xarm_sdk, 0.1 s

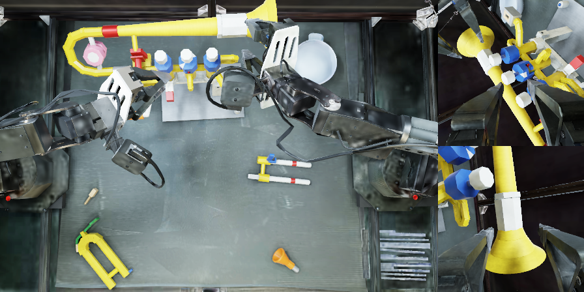R 241 -69 301, 72 47 -50, 59 -5 80, 52. L 155 85 310, 44 -69 -57, -31 47 -82, 29. Camera 1 -5 857, 8 -2 -100, 0 -100 2
right.set_servo_cartesian([241.0, -69.1, 300.8, 122.0, -18.4, 111.9])
right.set_gripper_position(714)
left.set_servo_cartesian([154.6, 85.1, 309.8, -124.6, -0.3, -147.1])
left.set_gripper_position(391)

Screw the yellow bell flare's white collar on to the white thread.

right.set_servo_cartesian([248.6, -70.6, 287.8, 122.2, -16.8, 112.7])
right.set_gripper_position(722)
left.set_servo_cartesian([154.6, 85.0, 309.6, -124.6, -0.3, -147.1])
left.set_gripper_position(394)
